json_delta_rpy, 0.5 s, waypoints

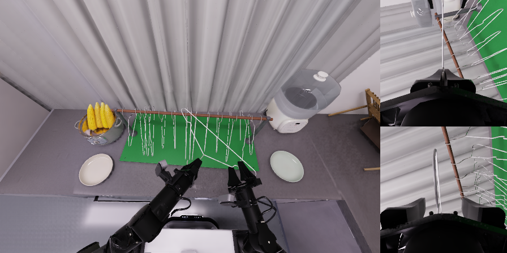R 287 -189 345, 99 16 -1, -6 32 -95, 59. L 286 -34 409, 76 -60 -27, -6 34 -94, 2. Camera 150 -9 865, 53 0 -85, 0 -100 0

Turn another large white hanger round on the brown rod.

{"right": {"position": {"x": 0.2, "y": -0.6, "z": 7.8}, "rotation": {"roll": 1.8, "pitch": -0.6, "yaw": 0.8}, "grip": 0.00}, "left": {"position": {"x": -0.3, "y": -1.0, "z": -0.4}, "rotation": {"roll": 0.4, "pitch": -0.3, "yaw": -0.3}, "grip": 0.00}}
